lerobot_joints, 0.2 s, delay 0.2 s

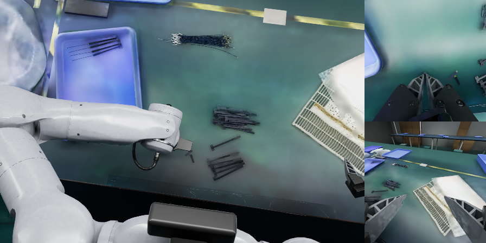R joints 6 51 -33 -120 51 5 33, 254 -402 184, 78 29 -55, 35 -94 1, 81. L joints 26 -48 15 -118 -143 12 72, 238 81 19, 0 0 -100, -12 -99 0, 4. Camera 91 16 1081, 21 3 -98, 13 -99 0
{"right_j1.pos": 5.8, "right_j2.pos": 50.5, "right_j3.pos": -32.6, "right_j4.pos": -120.4, "right_j5.pos": 51.3, "right_j6.pos": 5.5, "right_j7.pos": 33.2, "right_grip.pos": 98, "left_j1.pos": 25.5, "left_j2.pos": -47.8, "left_j3.pos": 15.1, "left_j4.pos": -118.4, "left_j5.pos": -142.8, "left_j6.pos": 12.4, "left_j7.pos": 72.1, "left_grip.pos": 5}

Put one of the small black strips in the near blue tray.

{"right_j1.pos": 5.8, "right_j2.pos": 50.5, "right_j3.pos": -32.6, "right_j4.pos": -120.4, "right_j5.pos": 51.3, "right_j6.pos": 5.5, "right_j7.pos": 33.2, "right_grip.pos": 98, "left_j1.pos": 19.0, "left_j2.pos": -36.5, "left_j3.pos": 13.8, "left_j4.pos": -120.7, "left_j5.pos": -148.0, "left_j6.pos": 17.9, "left_j7.pos": 70.3, "left_grip.pos": 0}
